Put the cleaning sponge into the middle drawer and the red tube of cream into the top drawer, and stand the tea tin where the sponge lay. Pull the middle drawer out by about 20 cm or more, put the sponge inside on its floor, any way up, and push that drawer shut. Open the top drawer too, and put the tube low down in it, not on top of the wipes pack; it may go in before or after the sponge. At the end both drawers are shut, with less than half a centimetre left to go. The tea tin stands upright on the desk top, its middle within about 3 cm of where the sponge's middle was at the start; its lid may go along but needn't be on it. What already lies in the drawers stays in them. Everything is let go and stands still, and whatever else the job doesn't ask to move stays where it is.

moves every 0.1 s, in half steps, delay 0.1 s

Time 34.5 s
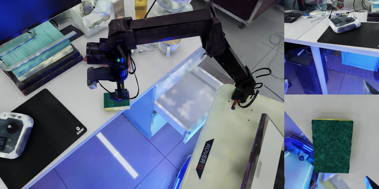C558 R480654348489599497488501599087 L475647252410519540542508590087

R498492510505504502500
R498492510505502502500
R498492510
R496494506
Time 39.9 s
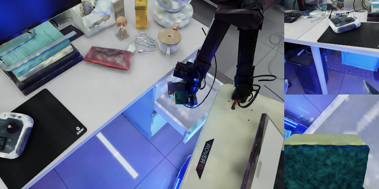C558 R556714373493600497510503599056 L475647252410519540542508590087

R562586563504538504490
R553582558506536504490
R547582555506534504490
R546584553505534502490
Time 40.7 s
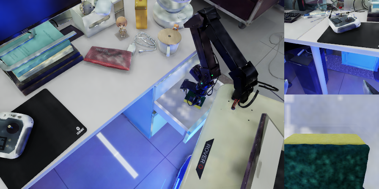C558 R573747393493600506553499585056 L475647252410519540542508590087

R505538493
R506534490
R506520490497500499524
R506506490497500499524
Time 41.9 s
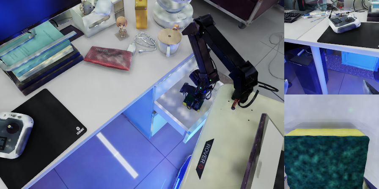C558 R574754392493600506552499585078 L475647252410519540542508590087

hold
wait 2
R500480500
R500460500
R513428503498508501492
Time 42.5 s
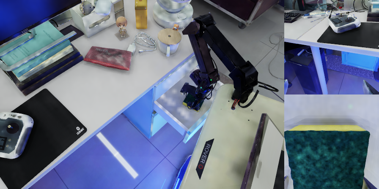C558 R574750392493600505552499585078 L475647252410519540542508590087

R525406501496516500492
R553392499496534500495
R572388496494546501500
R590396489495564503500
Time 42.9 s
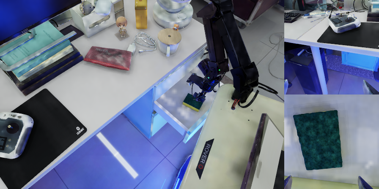C558 R583729393493600506569501572071 L475647252410519540542508590087

R598408483496574504500
R599444467487586509500
R594474460480592514500
R584502454478596522500
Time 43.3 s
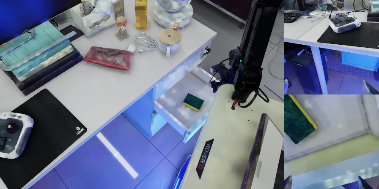C558 R603717389491600504597508521071 L475647252410519540542508590087

R578516455479596526500
R570536457483596533500
R564548462486596536500
R535574485492582533500
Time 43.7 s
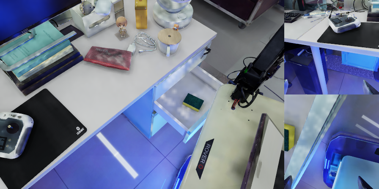C558 R620724381475597505586524456071 L475647252410519540542508590087

R510596506497568530500
R481572529502538521500
R472540543505518511500
R457518557511504508500
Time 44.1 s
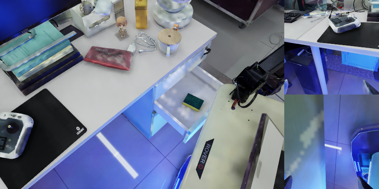C558 R619738383465593511567534433070 L475647252410519540542508590087

R449510563515504513500
R428502580524504522500
R419500589527506527500
R414498596531506531500
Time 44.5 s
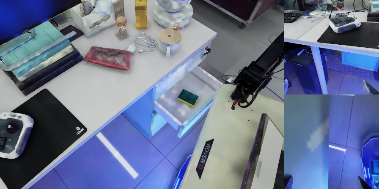C558 R609741394460590518565542436069 L475647252410519540542508590087

R411496600532506533500
R411494600532504533500
R413494599530504534500
R415492595527504531500
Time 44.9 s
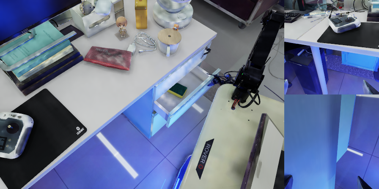C558 R593743410447578532556561443069 L475647252410519540542508590087

R418490592524502526500
R433490577519502520500
R447488564514500515500
R460488546511500513500
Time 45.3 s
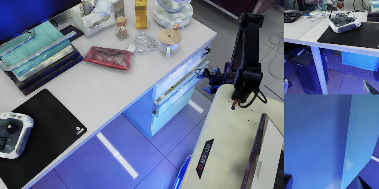C558 R581743422440570539548571449069 L475647252410519540542508590087

R470488539509500509500
R473490536510498506500
R474490537512498505500
R481490529512498505500
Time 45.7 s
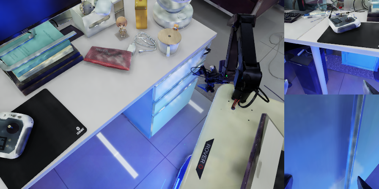C558 R577743426438568540545572448069 L475647252410519540542508590087

R486488525511496504500
R486486527513494503500
R486486527513494503500
R486486527514492502500
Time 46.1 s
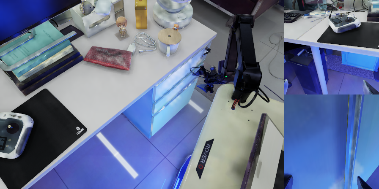C558 R577744426438568540544572446069 L475647252410519540542508590087

R488486526514492502500
R488486526514492502500
R486486527514492502500
R500478513514492502500
R513472498514494502500
R528440480514490502500
R540422460508488498500
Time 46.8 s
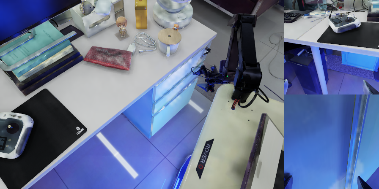C558 R579739424437566542545575450070 L475647252410519540542508590087

R526390463511478495500
R506370468514470493500
R489358478522466491518
R483358479526466489518
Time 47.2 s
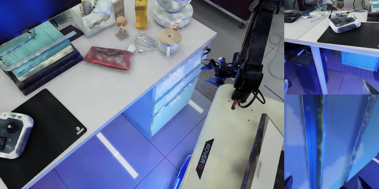C558 R583714419435565538555576464078 L475647252410519540542508590087

R476362487530468489509
R470364493534468488500
R457366503537466484500
R449368510538464481500
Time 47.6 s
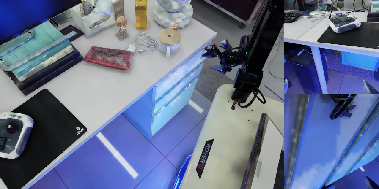C558 R578687418433563540567574494087 L475647252410519540542508590087

R438378519534466474500
R434386528532468464500
R426394539531476458500
R421398543530482456500
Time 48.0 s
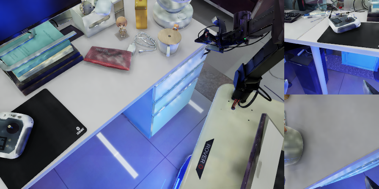C558 R563664423436566540577557529087 L475647252410519540542508590087

R413406550530492456500
R408410554532498455500
R400424554532506460500
R392436553531510463500
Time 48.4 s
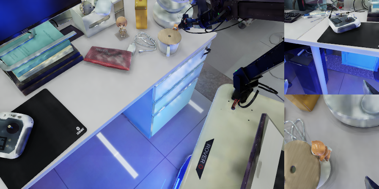C558 R543647431452573549586527543087 L475647252410519540542508590087

R382456549530516470500
R374466548529520477500
R382478540526524485500
R391480536527526491500
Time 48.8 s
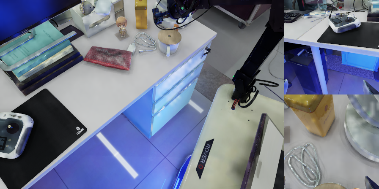C558 R518644438469572562591505540087 L475647252410519540542508590087

R420484528522522496500
R444484523520518499500
R473480518513512503500
R492478515508508503500
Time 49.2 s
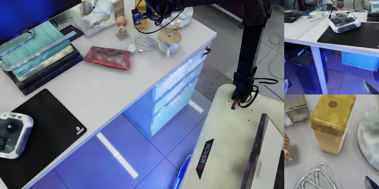C558 R506645441477567570595498532087 L475647252410519540542508590087

R496476511506504504500
R500480509506504504500
R500482509505504502500
R500482509505504502500
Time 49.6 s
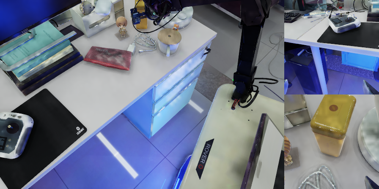C558 R506644441478567571595498532087 L475647252410519540542508590087

R499484507505504502500
R499492503
R498494501
R497494499
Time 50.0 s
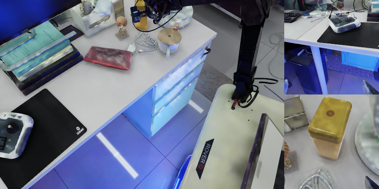C558 R506643442479565573595498530087 L475647252410519540542508590087

R498496501
hold
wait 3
R494506510500506500500
R489512519500512500500
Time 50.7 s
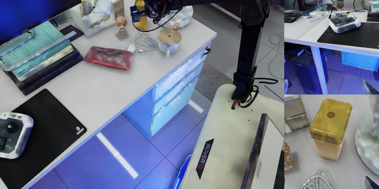C558 R505642443479564574596498529087 L475647252410519540542508590087

R483528537499522498500
R479540553497528499500
R485546561497526499500
R492546562496522497500
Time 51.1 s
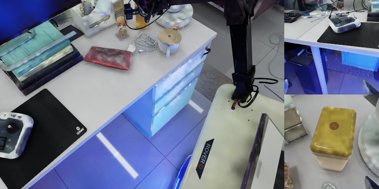C558 R500647452488564576599499516087 L475647252410519540542508590087

R502536555498514496500
R507530541499506498500
R507524532
R501520529
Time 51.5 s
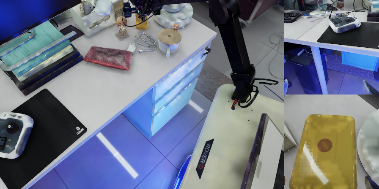C558 R501653461495564576600499508087 L475647252410519540542508590087

R496514515499498498460
R498508505497498499460
R497504499497498499460
R499506498497498499460
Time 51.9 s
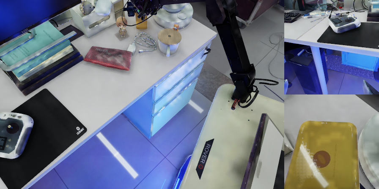C558 R500654463495564577600499508058 L475647252410519540542508590087

R499506498497498499460
R499506498497498499460
R499498494497496499490
R501490488497492499490
R501480470497484499490
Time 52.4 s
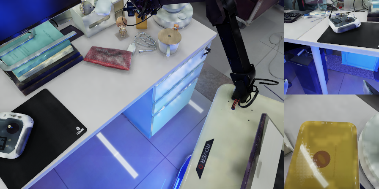C558 R500654463494565576600498509058 L475647252410519540542508590087

R502470454500478500490
R498464450503476501490
R494458452504476504490
R497464466506482504490
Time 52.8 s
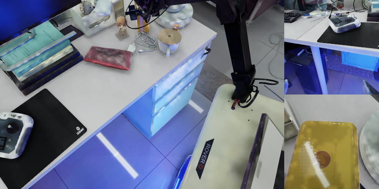C558 R501651453484567572597498524058 L475647252410519540542508590087

R497472477506488504490
R496480491504494504490
R495484498
R496484502
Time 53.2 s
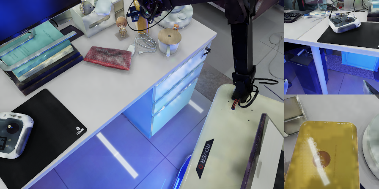C558 R501649450480567572595498530058 L475647252410519540542508590087

R497484504
R497484504
R497484504
R499486503
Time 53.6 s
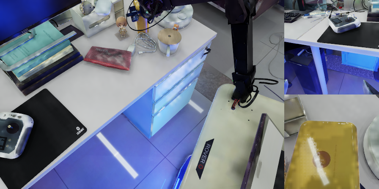C558 R501648450478566572595499530058 L475647252410519540542508590087

R501492502
hold
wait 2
R506488490502496499490
R512476479502494499490
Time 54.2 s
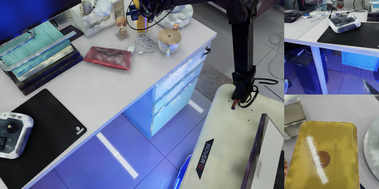C558 R501647449478565572595499530058 L475647252410519540542508590087

R515458453502482499490
R519452430499472498490
R507452401497452499490
R494456380497438499490
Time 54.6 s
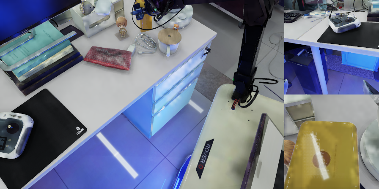C558 R505637438466564569589499545057 L475647252410519540542508590087

R478470364496422497490
R470480359496416497490
R467496356498410496490
R463502353498408496490
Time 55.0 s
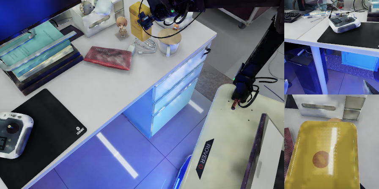C558 R501631412437564544557499582057 L475647252410519540542508590087

R457508354499404498490
R454510353497404499490
R450518353497404499490
R446526355496404497490
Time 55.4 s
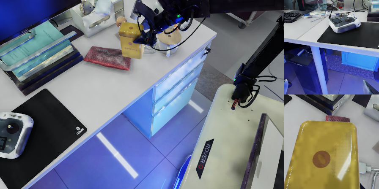C558 R493632387424565503503498600057 L475647252410519540542508590087

R446532359496406500490
R449536360496408500490
R456546370496418500490
R463554380493426499490
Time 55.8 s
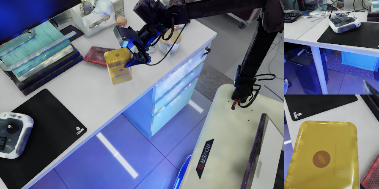C558 R482639363434566464451497587057 L475647252410519540542508590087

R481560420493450499490
R496558451493470499490
R501544475491486500490
R502534481491490500490
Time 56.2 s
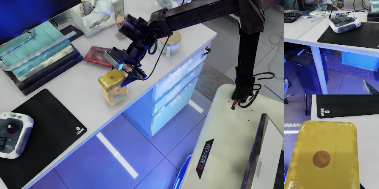C558 R479651354443567453434498575057 L475647252410519540542508590087

R505516482491492500490
R505506482491492500490
R505500482491494500490
R505500482490494498490
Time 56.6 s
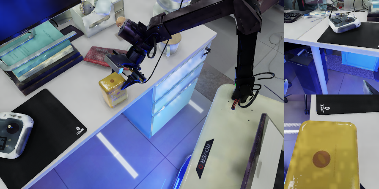C558 R479653354443567453434497575057 L475647252410519540542508590087

R507502483490494498490
R507500483490494498490
R505500487492494497490
R503502492495496498490
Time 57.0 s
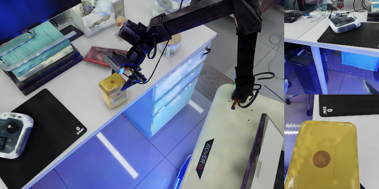C558 R479653353444566449432499574057 L475647252410519540542508590087

R503502496
hold
hold
hold
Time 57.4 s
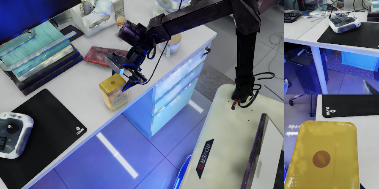C558 R479653352445565448432500573057 L475647252410519540542508590087

hold
R500506500
R500512500
R500510500500500500522
R500506500500500500522
R501506502500502500518
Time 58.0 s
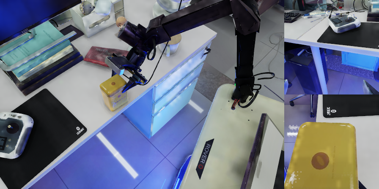C558 R479653352445564447431500572076 L475647252410519540542508590087

R502508504
R503508505
R500506504
R500504504
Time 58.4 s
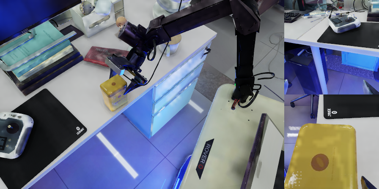C558 R479654352444564447431500572078 L475647252410519540542508590087

R507494510503502496505
R514484515501500497505
R528456529
R538432537
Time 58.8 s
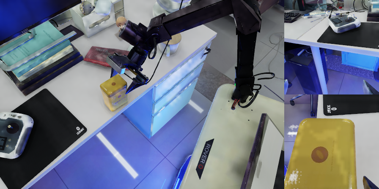C558 R482651354445566448432501573083 L475647252410519540542508590087

R545422538
R549426536
R538446523
R528462515
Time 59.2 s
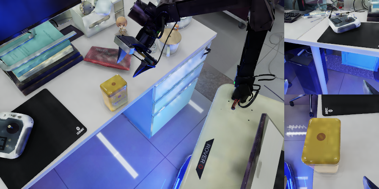C558 R489638363444565449433500574083 L475647252410519540542508590087

R515482504
R508490498
R504494496
R503492496
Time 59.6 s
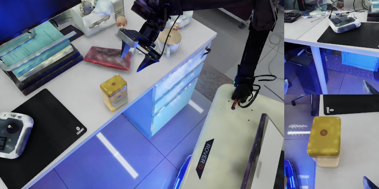C558 R491636364445566449432501574083 L475647252410519540542508590087

R503492496
R501494497
hold
hold
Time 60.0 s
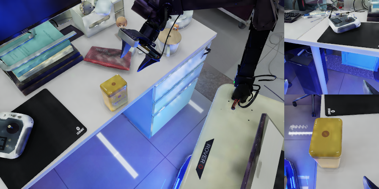C558 R491635363445565448432501573083 L475647252410519540542508590087

hold
hold
hold
hold
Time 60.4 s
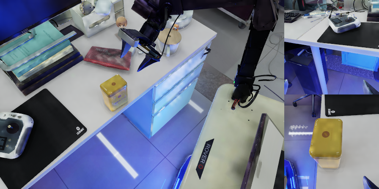C558 R491635363445565447432501573083 L475647252410519540542508590087

hold
hold
hold
hold
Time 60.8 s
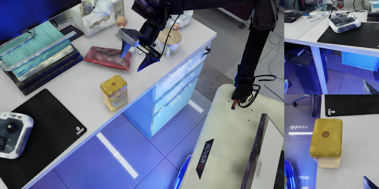C558 R491635363445565447431501573083 L475647252410519540542508590087

hold
hold
hold
hold
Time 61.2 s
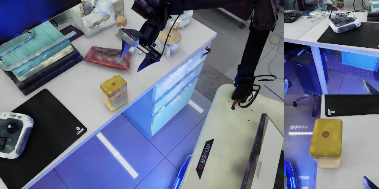C558 R491635363445565447431501573083 L475647252410519540542508590087

done
